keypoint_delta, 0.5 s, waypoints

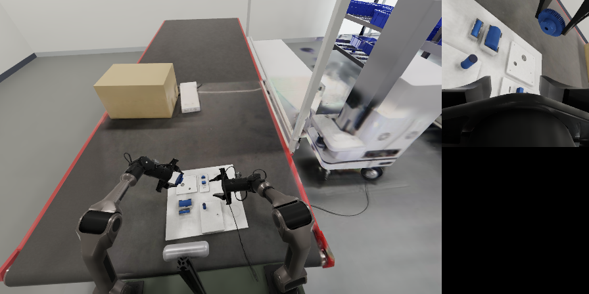R -49 789 497, -83 51 22, -22 -67 71, 63. L -224 773 538, 47 84 28, -48 51 -71, 60. Camera 925, -1 72 69, 100 2 0

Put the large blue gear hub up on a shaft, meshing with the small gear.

R518456507490491535478445477 L543483509607417528541451476
